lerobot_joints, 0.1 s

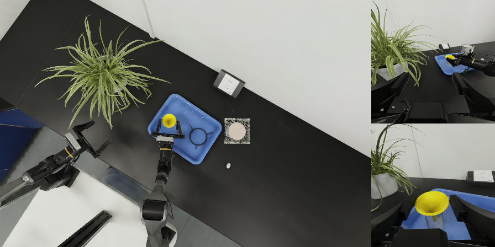R joints 27 133 -66 0 -55 4, 506 -33 90, 88 46 -9, 46 -89 -4, 68. L joints -17 63 -17 6 -25 -6, 300 188 196, 91 -32 -25, -33 -94 -1, 96. Camera 441 -170 1126, 10 6 -99, 52 -85 0
{"right_j1.pos": 27.1, "right_j2.pos": 132.9, "right_j3.pos": -65.5, "right_j4.pos": -0.2, "right_j5.pos": -55.0, "right_j6.pos": 4.1, "right_grip.pos": 71, "left_j1.pos": -17.0, "left_j2.pos": 62.8, "left_j3.pos": -16.6, "left_j4.pos": 6.5, "left_j5.pos": -24.7, "left_j6.pos": -5.8, "left_grip.pos": 99}

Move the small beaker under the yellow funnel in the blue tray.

{"right_j1.pos": 27.1, "right_j2.pos": 132.9, "right_j3.pos": -65.5, "right_j4.pos": -0.2, "right_j5.pos": -55.0, "right_j6.pos": 4.1, "right_grip.pos": 86, "left_j1.pos": -17.0, "left_j2.pos": 62.8, "left_j3.pos": -16.6, "left_j4.pos": 6.5, "left_j5.pos": -24.7, "left_j6.pos": -5.8, "left_grip.pos": 100}
